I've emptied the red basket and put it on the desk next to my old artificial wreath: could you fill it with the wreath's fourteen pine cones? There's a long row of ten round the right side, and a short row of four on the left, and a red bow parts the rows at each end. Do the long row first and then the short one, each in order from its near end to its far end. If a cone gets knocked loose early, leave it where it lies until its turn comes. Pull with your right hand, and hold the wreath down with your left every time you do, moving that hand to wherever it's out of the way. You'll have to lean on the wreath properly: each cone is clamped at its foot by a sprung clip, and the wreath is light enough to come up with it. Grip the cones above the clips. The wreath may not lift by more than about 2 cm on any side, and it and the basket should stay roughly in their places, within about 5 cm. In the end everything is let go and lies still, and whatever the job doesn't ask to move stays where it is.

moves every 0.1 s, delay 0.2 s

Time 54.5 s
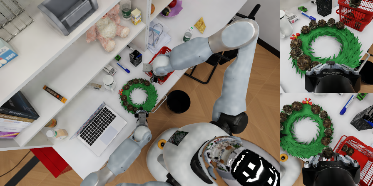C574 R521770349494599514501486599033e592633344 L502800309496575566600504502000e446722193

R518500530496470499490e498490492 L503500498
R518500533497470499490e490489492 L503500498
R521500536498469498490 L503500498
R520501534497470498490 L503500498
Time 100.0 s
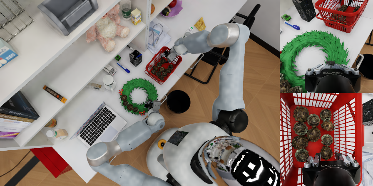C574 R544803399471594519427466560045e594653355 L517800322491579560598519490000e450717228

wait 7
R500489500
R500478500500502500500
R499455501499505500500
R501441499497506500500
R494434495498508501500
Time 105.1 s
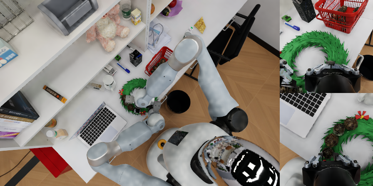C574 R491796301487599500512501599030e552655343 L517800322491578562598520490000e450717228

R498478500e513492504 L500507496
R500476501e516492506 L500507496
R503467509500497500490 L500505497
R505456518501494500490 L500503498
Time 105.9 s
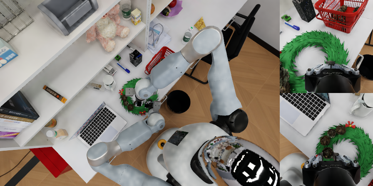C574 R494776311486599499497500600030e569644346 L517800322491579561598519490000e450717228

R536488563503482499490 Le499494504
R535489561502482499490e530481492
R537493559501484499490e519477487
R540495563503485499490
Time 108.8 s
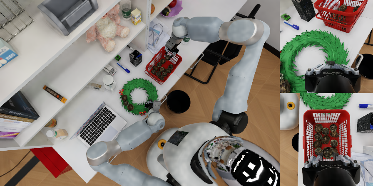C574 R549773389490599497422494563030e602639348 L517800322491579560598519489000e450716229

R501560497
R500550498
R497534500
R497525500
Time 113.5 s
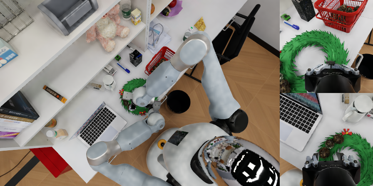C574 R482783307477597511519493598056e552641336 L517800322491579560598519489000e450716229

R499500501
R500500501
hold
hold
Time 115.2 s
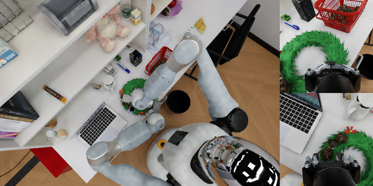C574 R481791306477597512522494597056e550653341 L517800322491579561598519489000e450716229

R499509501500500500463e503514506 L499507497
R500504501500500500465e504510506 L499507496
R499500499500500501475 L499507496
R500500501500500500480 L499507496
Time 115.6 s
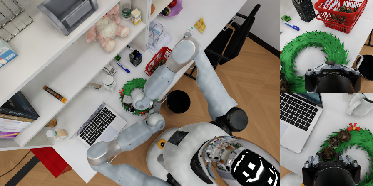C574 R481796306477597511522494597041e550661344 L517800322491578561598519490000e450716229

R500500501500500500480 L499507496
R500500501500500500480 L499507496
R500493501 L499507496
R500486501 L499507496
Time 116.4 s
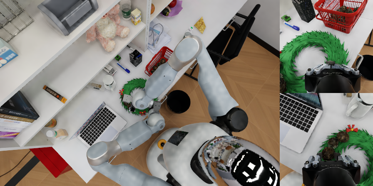C574 R481790306477597511523494597039e554658346 L518800322491578562598519490000e450716229

R521463528501487498490 L498501499
R532477544501481497490 L498498500
R543487554502482495490e552473503 L498499500
R542486552502482495490e544467494 L498499501
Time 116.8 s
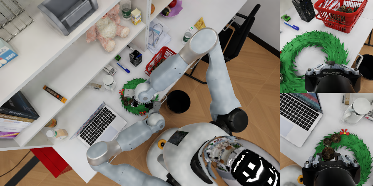C574 R487777313478597509507493599038e568651349 L518800322491579561598519489000e450716229

R543486555503481494490 L498499501
R544488555502482494490 L498499501
R543490556502483495490e527474487 L498499501
R543492556502484495490e518474484 L498499501
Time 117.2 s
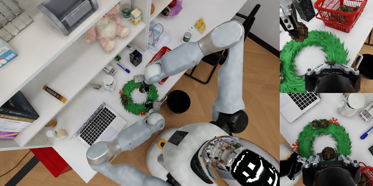C574 R504772333483598505477491597038e586641348 L517800322491579560598519489000e450716229

R544496558503486495490 L498499501
R543498557503487496490 L498499501
R543500555502487496490e508490493 L498499501
R543500555501487496490e504493495 L498499501
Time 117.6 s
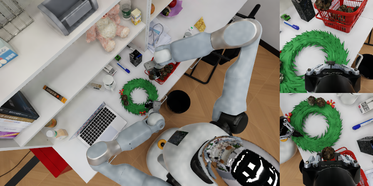C574 R521769354488599504453491588038e595633344 L517800322491579560598519489000e450716229

R544500557502487496490 L498499501
R543501557502488496490 L498499501
R543501555502487496490 L498499501
R542501555502487496490 L498499501
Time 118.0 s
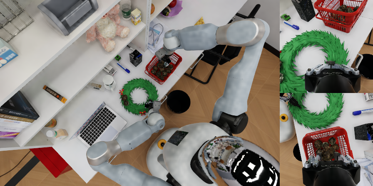C574 R538770375492600503435493576038e598632344 L517800322491579560598519489000e450716229

R533501542501491497490 L498499501
R524500530501494498490 L498499501
R512500515501497499490 L498499501
R505500506 L498499501
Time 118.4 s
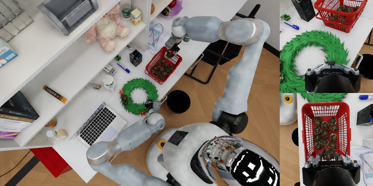C574 R552770394496600504423494563038e601635346 L517800322491579560598519489000e450716229

L499499501
L498499501
L498499501
L498499501
L498499501
L498499501
L498499501
L498499501
L498499501
L499499501
L498499501
R494501489498500501490 L498499501
R487502479496500502490 L498499501
R474504459492499505490 L498499501
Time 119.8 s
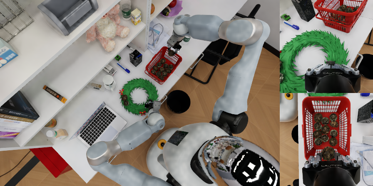C574 R554770396496600504422494562038e601636346 L517800322491579560598519489000e450716229

R464504446490499508490 L498499501
R470524454491499506490 L498499501
R480543469494500504490 L498499501
R493551483496500502490 L498499501
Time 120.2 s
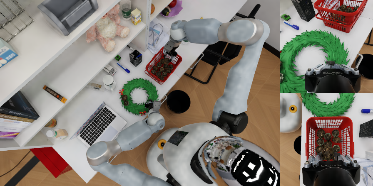C574 R544773381489599494422496562038e600637347 L517800322491579560598519489000e450716229

R498547493 L498499501
R499536500 L498499501
R499526499 L498499501
R497512500500500500514 L498499501
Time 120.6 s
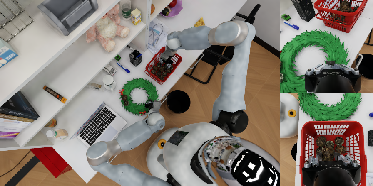C574 R541791375487599489422496562038e595647352 L517800322491579560598519489000e450716229

R498503500500500500508 L498499501
R497499501501500501506 L498499501
R498499500 L498499501
R498499500 L498499501
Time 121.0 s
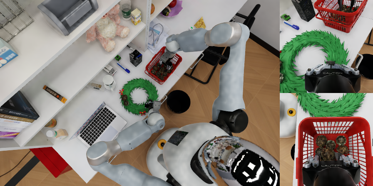C574 R542796375487599489422497562046e593650354 L517800322491579560598519489000e450716229

L498499501
L498499501
L498499501
L499499501
L498499501
L498499501
L498499501
L499499501
L498499501
L498499501
L498499501
L498499501
L498499501
L498499501
R500489499499499500500 L498499501
R500478499499498500500 L498499501
R499458500500496500500 L498499501
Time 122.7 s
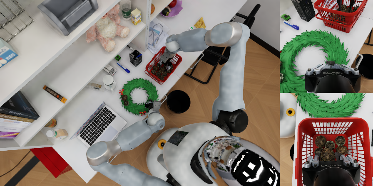C574 R541795375487599490422496562046e594649353 L517800322491579560598519489000e450716229

R500443498500495500500 L498499501
R483449485500492501500 L498499501
R469463471499489501500 L498499501
R458483457498488501500 L498499501
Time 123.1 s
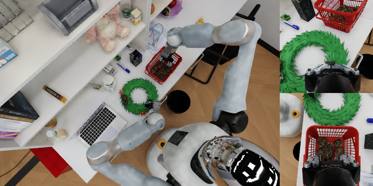C574 R540778374487598488418496558046e597641349 L517800322491579560598519489000e450716229

R452494455499489501500 L499499501
R453501451498489500500 L498499501
R453501452498489500500 L498499501
R453503453499489500500 L498499501
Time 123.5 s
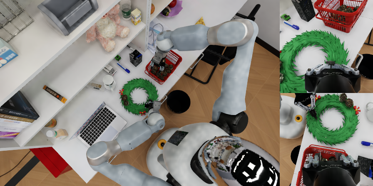C574 R523771358488598485411496545046e589635345 L517800322491579560598519489000e450716229

R453505453499489501500 L498499501
R453507453498488501500 L498499501
R453509455498488500500 L498499501
R453512454498488500500 L498499501
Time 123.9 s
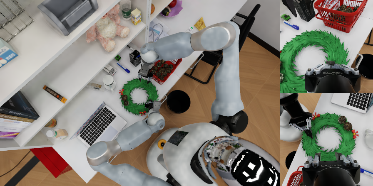C574 R504772339489598481405495531046e572636342 L517800322491579560598519489000e450716229

R453513454498488501500 L498499501
R456518456498488501500 L498499501
R458522458499488501500e462534495 L499499501
R472524472499491500500e476536503 L498499501
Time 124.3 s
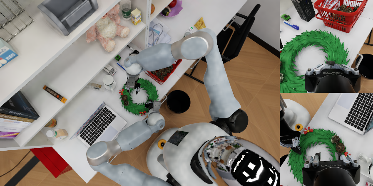C574 R486776322491597478401495515046e555642338 L517800322491579560598519489000e450716229

R483524482498495500500 L498499501
R493515494 L498499501
R498506497 L498499501
L498499501
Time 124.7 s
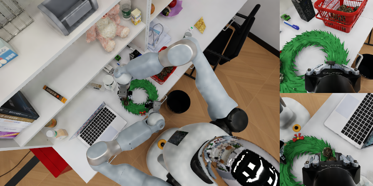C574 R476785312493597475400495505046e545653338 L517800322491579560598519489000e450716229

L498499501
L498499501
L498499501
L498499501
L498499501
L498499501
L499499501
L498499501
L498499501
L498499501
R501506500 L499500501
R501511500 L499502500
R501518500 L499503499
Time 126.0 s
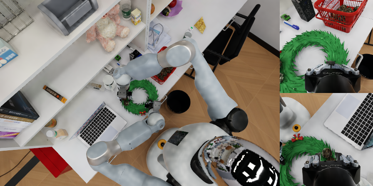C574 R476786312493597475400494504046e544655338 L517800322491579560598519489000e450716229

R501520501e504524512 L499505499
R502519501e507526515 L499506498
R500515498 L499508497
R499507499500501500472 L499507497
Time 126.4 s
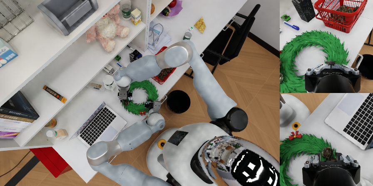C574 R476793312494597476400495503046e544660339 L518800322491579561598519489000e450716229

R499502501500501500472 L498507496
R499500501500501501480e503502503 L498507496
R500500501500500500488 L498507496
R500500501500500500488 L498507496
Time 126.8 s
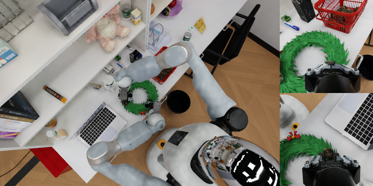C574 R476795312494597475400495504031e544664341 L518800322491578561598519490000e450716229

R500500501500500500488 L498507496
R500493501 L498507496
R500486501 L498507496
R500478500 L498507496
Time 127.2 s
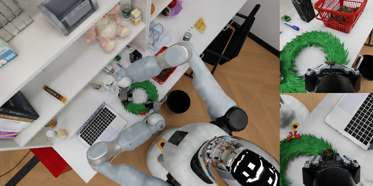C574 R476795312494597475400495504031e545664342 L518800322491578561598519490000e450716229

R499475500e514494508 L498508496
R504465505500502500490e522488511 L498505497
R509456509500504500490 L498502498
R523463526503507500490 L497500499
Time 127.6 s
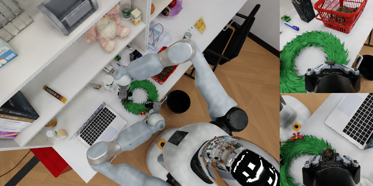C574 R477787312494597476400495505031e549660343 L518800322491578562598519489000e450716229

R537477540504510499490 L497499500
R548487548505512498490 L497499501
R548487547505512498490 L498499501
R546487546504512498490 L498499501
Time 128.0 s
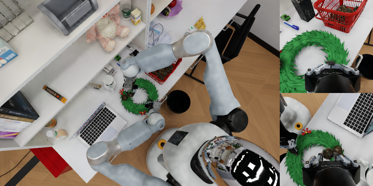C574 R487775324492598481401496516031e563651347 L518800322491579560598519489000e450716229

R546488547505512498490 L497499501
R547491547505511498490 L498499501
R548493546504510498490 L498499501
R548497548503510498490 L498499501
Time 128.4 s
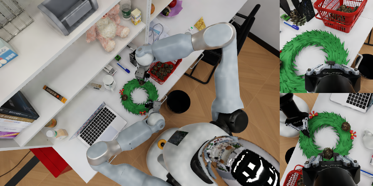C574 R505770343492599489405496532031e582646351 L518800322491579560598519489000e450716229

R547499548503510499490 L498499501
R547500548503510499490e534497498 L498499501
R547501548503509498490e530498497 L498499501
R547501550504509498490 L498499501
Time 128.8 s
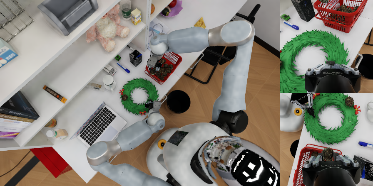C574 R524769363493600495410496544031e599645351 L518800322491579560598519489000e450716229

R548501549503509499490 L498499501
R547500548503509499490 L498499501
R546501549504510499490 L498499501
R535501537503507499490 L498499501
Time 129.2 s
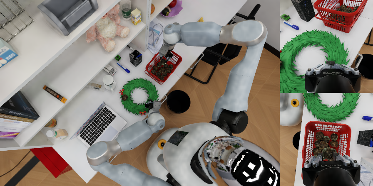C574 R542770382495600500416496554031e610646350 L518800322491579560598519489000e450716229

R525500526501505499490e507501499 L498499501
R512499512e501498499 L498499501
R505499505 L498499501
L498499501
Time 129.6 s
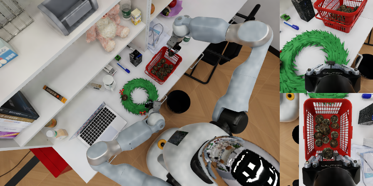C574 R554770395496600504421495562031e616648350 L518800322491579560598519489000e450716229

L498499501
L498499501
L498499501
L498499501
L498499501
L498499501
L498499501
L498499501
L498499501
L498499501
R500512500 L498499501
R499524500 L498499501
R501547498 L498499501
R501562498 L498499501
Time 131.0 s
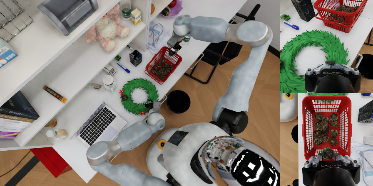C574 R555773396496600504422494562031e615649351 L518800322491579560598519489000e450716229

R504561497 L498499501
R503550498 L498499501
R500535500 L498499501
R500526499 L498499501
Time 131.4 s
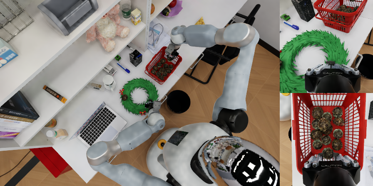C574 R555794396496600504422495562031e608657355 L518800322491579560598519489000e450716229

R499513500500500500514 L498499501
R500505499500500500508 L498499501
R499501500500500500506 L498499501
L498499501
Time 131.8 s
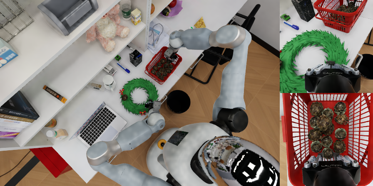C574 R555803396497600504422495562035e604662357 L518800322491579560598519489000e450716229

L498499501
L498499501
L498499501
L498499501
L498499501
L498499501
L498499501
L498499501
L498499501
L498499501
L498499501
L498499501
L498499501
L498499501
L498499501
R500489500 L498499501
R500478500 L498499501
R500457501500500502500 L498499501
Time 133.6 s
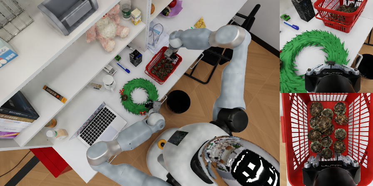C574 R555802396497600503422495562039e604662357 L518800322491579560598519489000e450716229

R501442500 L498499501
R493437496499501503500 L498499501
R485439490499501503500 L498499501
R470463475498501503500 L498499501
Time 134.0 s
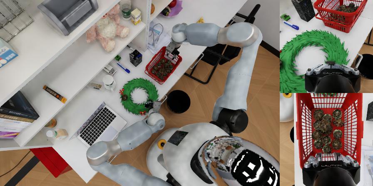C574 R555784395496600502422495562039e611654354 L518800322491579560598519489000e450716229

R456484463498500503500e483485497 L498499501
R451497454497499502507e473489500 L498499501
R452499455497500502507 L498499501
R451501455497500502508 L498499501
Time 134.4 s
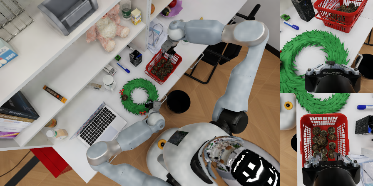C574 R541771384492600500424494564039e610647351 L518800322491579560598519489000e450716229

R451501455497499502505 L498499501
R450500455498499502506 L498499501
R451500456498500502500 L498499501
R450501455497500503506 L498499501
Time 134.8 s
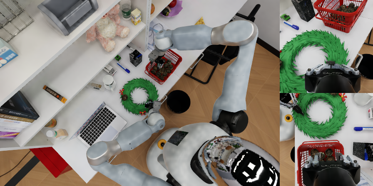C574 R522771367489599496424494565048e598645351 L518800322491579560598519489000e450716229

R450503455497500503505 L498499501
R451506455498500502500e457501495 L498499501
R451507456498499502500e454502492 L498499501
R452510458498499503500 L498499501
